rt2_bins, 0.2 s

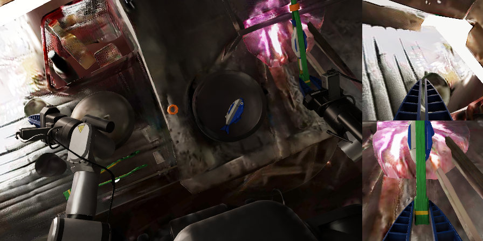R 375 -490 17, 83 1 -55, 1 -100 0, 26. L 532 393 23, 57 70 -42, 80 -35 50, 5. Camera 183 9 1001, 19 -7 -98, -32 -95 0

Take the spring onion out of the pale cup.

0 128 128 128 128 128 128 141 124 130 149 128 127 128 255
